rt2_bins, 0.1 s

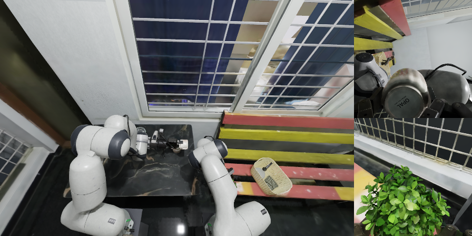R 293 -495 -219, -66 -48 -58, -59 81 1, 88. L 461 -62 175, 1 -100 1, -15 1 99, 70. Camera -47 -20 1081, 64 0 -77, 4 -100 3

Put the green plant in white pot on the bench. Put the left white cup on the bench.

0 134 132 133 128 128 128 0 128 128 127 128 128 128 167
